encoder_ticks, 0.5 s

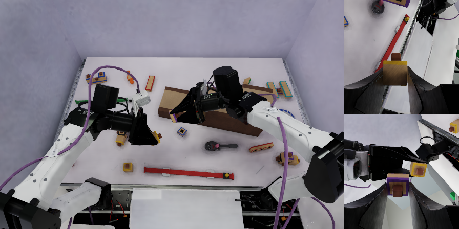R joints 35 86 64 -11 -51 87, 228 35 260, 1 94 -34, -39 -31 -87, 31. L joints -18 62 55 -48 57 10, 165 108 216, 4 -89 -45, -75 -32 58, 31. Camera -110 32 836, 51 2 -86, 1 -100 -2
2442,3025,2779,1928,1469,3038,31,1838,2755,2669,1505,2700,2166,31

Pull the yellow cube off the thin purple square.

2469,3036,2787,1912,1451,3020,0,1848,2744,2682,1580,2743,2196,0
